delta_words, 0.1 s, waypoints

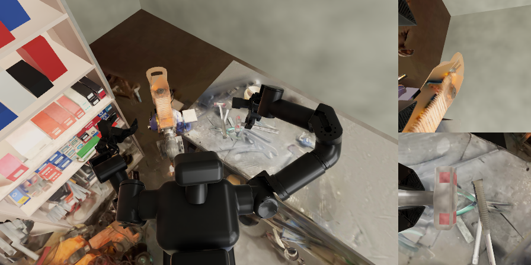R 263 1046 617, -8 100 5, 15 -3 99, 23. L -364 969 625, 22 26 94, 97 1 -23, 103. Camera 1185, 0 88 48, 100 0 0

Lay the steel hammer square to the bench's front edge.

R right 46 down 5 near 24 tipnear 2 cw 45 tipright 2 close 23
